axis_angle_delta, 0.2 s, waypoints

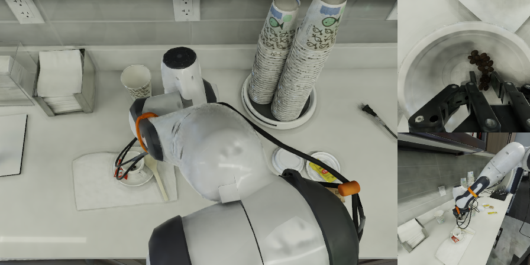R 634 265 19, 0 0 -100, 51 86 0, 30. Camera 204 157 893, 44 7 -89, 14 -99 -1

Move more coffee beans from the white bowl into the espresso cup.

position: 0.3 0.2 -0.5; rotation: -0.69 -0.69 -0.23 0.2
